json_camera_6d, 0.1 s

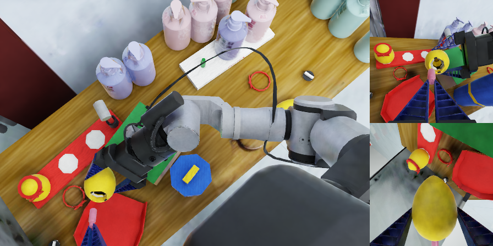R -205 147 932, -73 48 48, 68 52 52, 76. L -206 235 847, -18 -71 68, 87 -44 -23, 11. Camera 1135, 0 -20 -98
{"right": {"position": [-0.205, 0.147, 0.932], "rotation": [0.003, -0.708, 0.706, 0.679, 0.519, 0.518], "gripper": 0.076}, "left": {"position": [-0.206, 0.235, 0.847], "rotation": [-0.466, -0.545, -0.697, 0.866, -0.444, -0.232], "gripper": 0.011}}

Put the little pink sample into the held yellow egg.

{"right": {"position": [-0.209, 0.153, 0.933], "rotation": [0.001, -0.704, 0.710, 0.653, 0.538, 0.533], "gripper": 0.061}, "left": {"position": [-0.204, 0.231, 0.850], "rotation": [-0.468, -0.530, -0.707, 0.865, -0.439, -0.243], "gripper": 0.000}}
